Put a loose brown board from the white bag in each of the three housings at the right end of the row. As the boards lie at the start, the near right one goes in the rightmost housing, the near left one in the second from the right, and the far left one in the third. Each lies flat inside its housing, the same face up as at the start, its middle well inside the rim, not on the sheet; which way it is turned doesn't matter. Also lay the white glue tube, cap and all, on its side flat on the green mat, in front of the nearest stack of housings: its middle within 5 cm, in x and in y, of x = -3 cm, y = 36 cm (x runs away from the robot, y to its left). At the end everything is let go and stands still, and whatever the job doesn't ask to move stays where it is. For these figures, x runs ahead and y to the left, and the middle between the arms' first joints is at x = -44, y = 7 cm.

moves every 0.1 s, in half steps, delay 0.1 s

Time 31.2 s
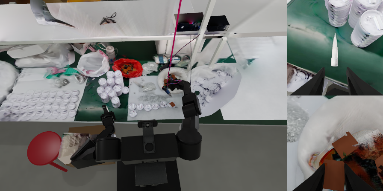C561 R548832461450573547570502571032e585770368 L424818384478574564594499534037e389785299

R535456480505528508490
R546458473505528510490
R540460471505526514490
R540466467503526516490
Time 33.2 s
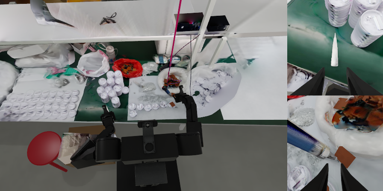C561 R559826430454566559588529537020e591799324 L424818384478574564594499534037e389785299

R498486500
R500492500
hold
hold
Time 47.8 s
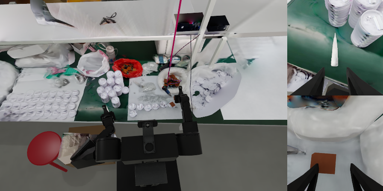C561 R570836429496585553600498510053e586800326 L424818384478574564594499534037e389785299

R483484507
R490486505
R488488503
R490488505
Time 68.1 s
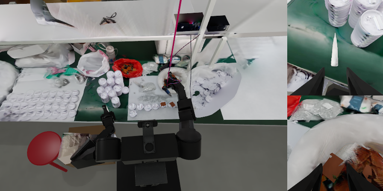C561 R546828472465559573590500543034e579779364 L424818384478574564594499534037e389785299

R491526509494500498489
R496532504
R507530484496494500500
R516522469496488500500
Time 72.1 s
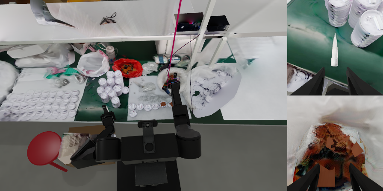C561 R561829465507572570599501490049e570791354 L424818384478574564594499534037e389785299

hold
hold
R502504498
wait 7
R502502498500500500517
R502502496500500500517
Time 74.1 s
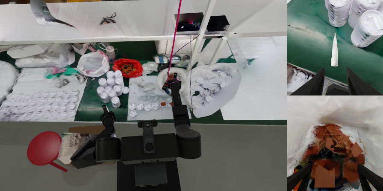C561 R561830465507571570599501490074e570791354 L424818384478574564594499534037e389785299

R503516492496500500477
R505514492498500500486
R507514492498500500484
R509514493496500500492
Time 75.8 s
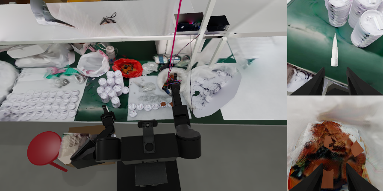C561 R562832465507571570600501490038e571791354 L424818384478574564594499534037e389785299

R502510494
R502510494
R510508495
R519508493
R525508492
R523508492
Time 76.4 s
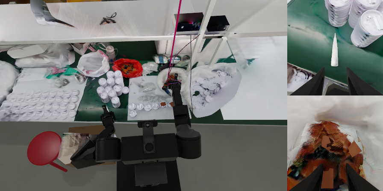C561 R565832464507571570600500490038e572791354 L424818384478574564594499534037e389785299

R519508491
R517508493
R517508493500500500494
R517508491500502500494
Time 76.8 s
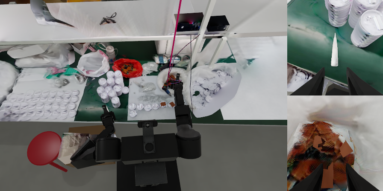C561 R567832464506571570600501490037e574790354 L424818384478574564594499534037e389785299

R507494492
R494478494
R484478497502500498512
R476480504506498498512
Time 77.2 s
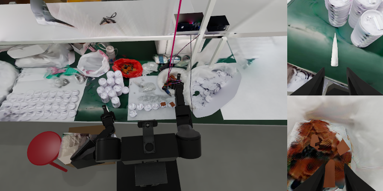C561 R569831463508573568599500488034e574791353 L424818384478574564594499534037e389785299

R467482508506496500508
R465482508504496500500
R461482509504496500505
R455482509506496502505
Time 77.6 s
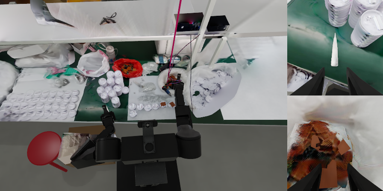C561 R569831462509574567599499487044e574791353 L424818384478574564594499534037e389785299

R451480513506496502500
R455480511506496502500
R459478511506494502500
R461478511506494500500
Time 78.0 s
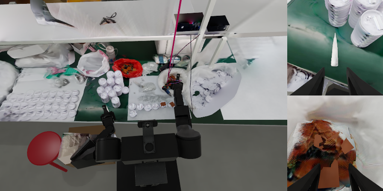C561 R568832462509574567599500487047e573791353 L424818384478574564594499534037e389785299

R463480511506496500500
R463480511506496502500
R463478511506494502500
R471480510506496502500
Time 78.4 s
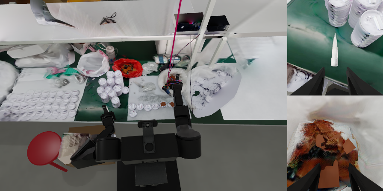C561 R566832463509573567599500487047e572791353 L424818384478574564594499534037e389785299

R487482509
R497486508
R500490506
R500494504
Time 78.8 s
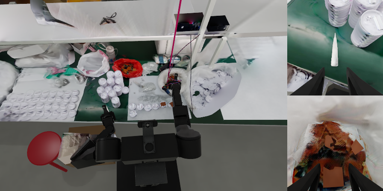C561 R563830463507573568599501489047e571792353 L424818384478574564594499534037e389785299

R500496502
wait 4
R494502494496494500500
R491504489494486500500
R498504494498492500500
R512512495
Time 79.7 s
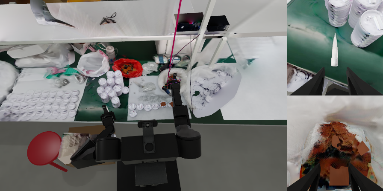C561 R560829463503573568600501495047e571791353 L424818384478574564594499534037e389785299

R517520493
R517528491
R517532491
R517536489494500500500
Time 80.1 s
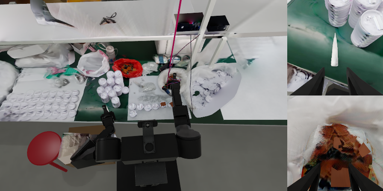C561 R560830463503572569600501495047e571791353 L424818384478574564594499534037e389785299

R515530489494500500500
R517522489494502500500
R519518491
R517518491
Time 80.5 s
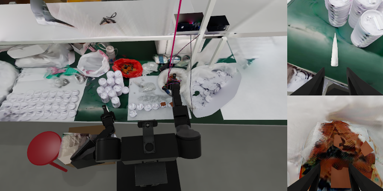C561 R559831463502573569600501496047e571791353 L424818384478574564594499534037e389785299

R519518491
R517518491
R519516493
R517514493
R513514493
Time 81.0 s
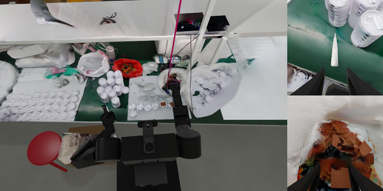C561 R560832463502572569600501495047e571791353 L424818384478574564594499534037e389785299

R507512492
R502512494
R502512494
R502496494
R502482496
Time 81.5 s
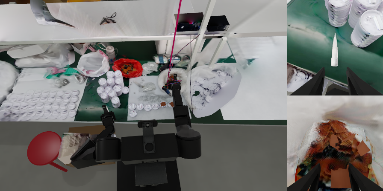C561 R561832463502573568600501495047e572791353 L424818384478574564594499534037e389785299

R512480495500502498500
R516480497
R514482497
R506482502
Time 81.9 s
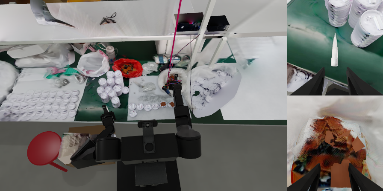C561 R564832461504575566600500494047e573791353 L424818384478574564594499534037e389785299

R498484504
R496488506
R496492506
R496498504
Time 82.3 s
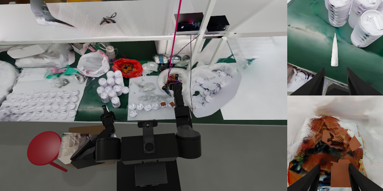C561 R564832461504575566600500494047e574792352 L424818384478574564594499534037e389785299

R496504504
R494506502
R494506500
R494512500
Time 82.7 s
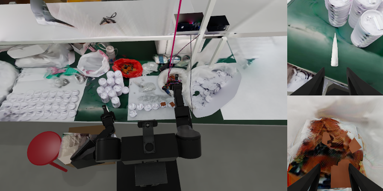C561 R565832462504573568600499494047e574791352 L424818384478574564594499534037e389785299

R494512500
R494512498
R494510496
R492510495
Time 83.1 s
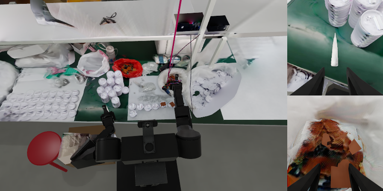C561 R565832462504572569600499494047e574791352 L424818384478574564594499534037e389785299

R494510496
R494510496
R492512495
R492512495
R486510499
R478508500
R472508502498500502494
R468508504498500502494
R462508505498498502494
R456506505
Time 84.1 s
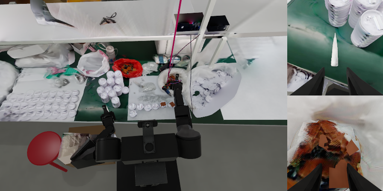C561 R566832463507573568600499492041e573791353 L424818384478574564594499534037e389785299

R456506505
R456506505
R464494501
R472480498
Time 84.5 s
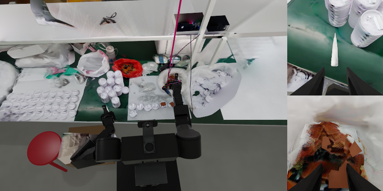C561 R564832464507573568600499491039e572790354 L424818384478574564594499534037e389785299

R476474498
R480470503504496502500
R490474505506498502516
R495476510508498501516
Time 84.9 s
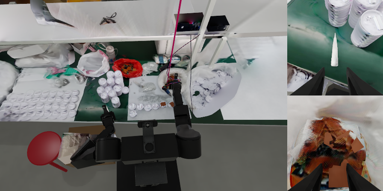C561 R563832462505576565600500492042e572791354 L424818384478574564594499534037e389785299

R495478510508498501509
R495478508506498500500
R495478508506498500500
R495478508508498501500
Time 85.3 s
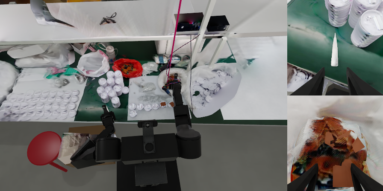C561 R563832462505576565600500493054e572791354 L424818384478574564594499534037e389785299

R495478508508500501500
R495478508506500500500
R495480508
R495482510
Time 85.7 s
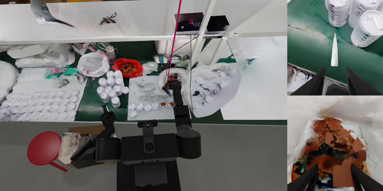C561 R563831462505575566600500493054e573791354 L424818384478574564594499534037e389785299

R497486508
R498490506
R498492504
R498496502
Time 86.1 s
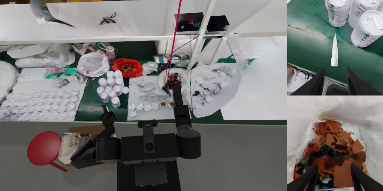C561 R563830462504575566600500493054e573791354 L424818384478574564594499534037e389785299

hold
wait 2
R504500498498500500491
R510500495496500502491
R516498495496500502495
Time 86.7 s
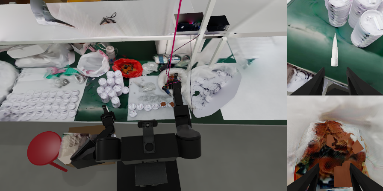C561 R563830462504575566600500494048e573791353 L424818384478574564594499534037e389785299

R524498496496502500500
R528498494496504500500
R522498496
R514498499
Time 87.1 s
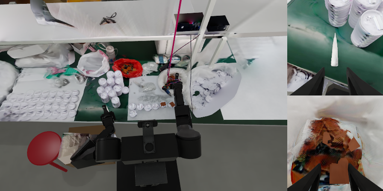C561 R565830461504577564600501493045e574791353 L424818384478574564594499534037e389785299

R510500499
R508502499
R510500499
R510500499
R510500501
R510500501
R508500499
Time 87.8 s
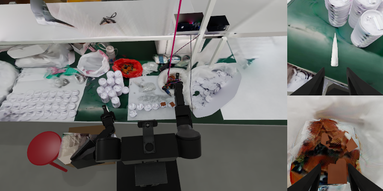C561 R566829461504577564600501493045e574791353 L424818384478574564594499534037e389785299

R504502498
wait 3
R500506498
R500512496
R498520496
R498526494
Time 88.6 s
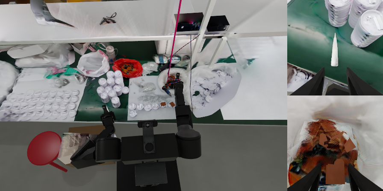C561 R566829462504576565600501493045e575791353 L424818384478574564594499534037e389785299

R499528490494500500500
R497528490494500500500
R496528494
R496530494
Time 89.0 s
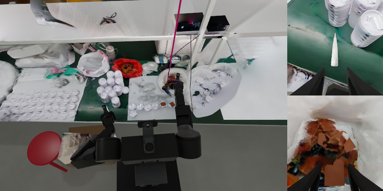C561 R567831462505576565600500492045e575791353 L424818384478574564594499534037e389785299

R495530492
R494522494
R492516495
R492516495
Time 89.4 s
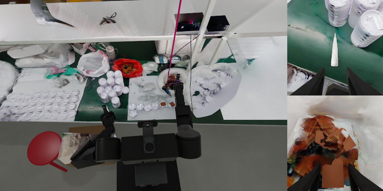C561 R567833462505576565600500492045e575791353 L424818384478574564594499534037e389785299

R492516495
R492516493
R492518493
R492516495
R496514494
R494512494
R494512494
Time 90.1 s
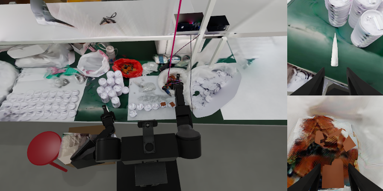C561 R567833462505576565600500492045e575790353 L424818384478574564594499534037e389785299

R494512494496498500494
R493512491496496500494
R494512494496498500492
R496510494
R494510494
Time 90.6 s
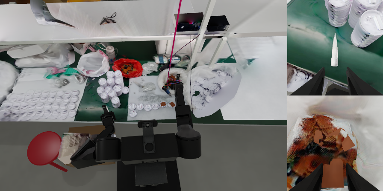C561 R567833462505576565600500492037e575790353 L424818384478574564594499534037e389785299

R492510493
R494510494
R492510493
R494510494
R494510494
R494510494
R494510494
R494510494
R494510494498498500494
R494510494498498500494
R494510494
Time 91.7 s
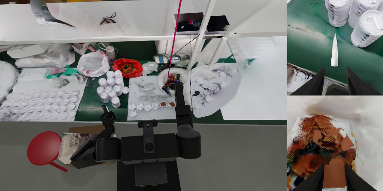C561 R568833462505576565600500492033e575790353 L424818384478574564594499534037e389785299

R494508494
R494508494
R494508494
R494508494
R494508494
R494508494
R494508494
R494508494
R494508494
R494508494
R494508494
R494508494
R494508494
R494508494
R494508494
R494508494
R494506496498498500495
R494504496498498500495
R494498498
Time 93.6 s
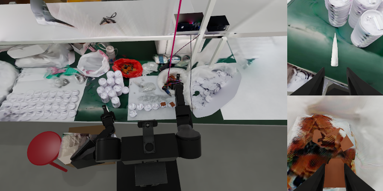C561 R567833462505576564600500492031e575790353 L424818384478574564594499534037e389785299

R496490500500498500506
R494482502
R494474504
R496476506
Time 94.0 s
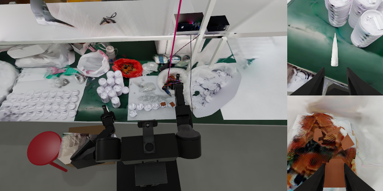C561 R567833461504578562600500493031e575790354 L424818384478574564594499534037e389785299

R497476508
R495478510
R497478510
R497478510
R497476510
R497478508
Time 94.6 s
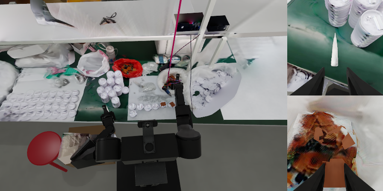C561 R567833461504578562600500493031e575790354 L424818384478574564594499534037e389785299

R498484506
R500492504
hold
hold
